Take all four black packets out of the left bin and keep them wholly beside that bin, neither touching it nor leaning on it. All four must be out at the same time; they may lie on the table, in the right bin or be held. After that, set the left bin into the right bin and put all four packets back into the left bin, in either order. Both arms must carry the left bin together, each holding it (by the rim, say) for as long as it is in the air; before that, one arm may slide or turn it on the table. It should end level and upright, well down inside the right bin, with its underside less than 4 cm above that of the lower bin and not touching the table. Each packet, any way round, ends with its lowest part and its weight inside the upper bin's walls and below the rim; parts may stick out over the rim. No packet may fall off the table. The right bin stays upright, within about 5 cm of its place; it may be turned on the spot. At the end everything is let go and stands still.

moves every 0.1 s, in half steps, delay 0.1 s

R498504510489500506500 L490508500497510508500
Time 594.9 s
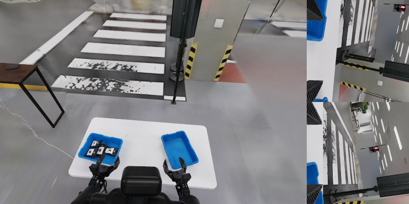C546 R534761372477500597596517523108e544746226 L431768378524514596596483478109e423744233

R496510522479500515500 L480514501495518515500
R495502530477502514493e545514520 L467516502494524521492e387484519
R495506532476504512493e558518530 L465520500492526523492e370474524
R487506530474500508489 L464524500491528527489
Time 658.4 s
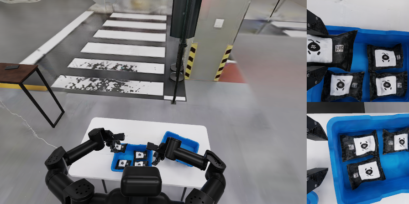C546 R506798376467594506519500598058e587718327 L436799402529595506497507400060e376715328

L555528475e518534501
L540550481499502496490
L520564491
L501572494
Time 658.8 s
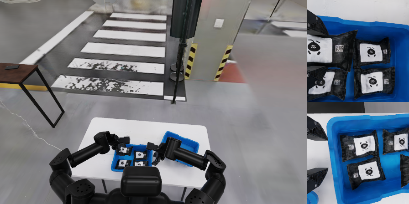C546 R506798376467594506519500598058e587718327 L446806398533594506497508400060e379720329

L501570492
L497558493
L497546495
L498528498500500502515
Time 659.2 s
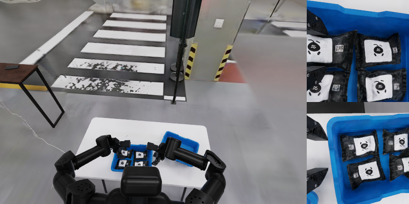C546 R506798376467594506519500598058e587718327 L446817398533594506497507400060e382725329

L497514495500498502515
L490484496500498500512
L485458493498500500505
L478440496500498500500
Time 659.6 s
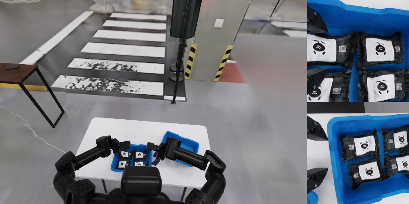C546 R506798376467594506519500598058e587718327 L445817397533594506498507400073e382724328

L479432494500496498500
L481444493500496498500
R499500506501512504500 L480456486501482496500
R498500512504524511500 L478462474499470494500
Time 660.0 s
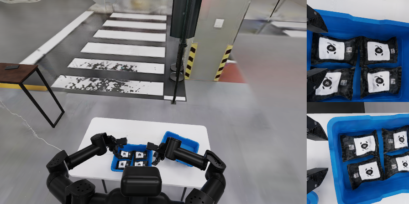C546 R505798377466594507521500598058e587719327 L440805396533594508503507400073e376719325

R498500514504532513500 L479480470499466494500e471500456
R499502516504534513500 L485494469499464492500e479508458
R495500517504534515500 L488502463498462489494
R495500515502536514500e495542469 L481500468497462491494
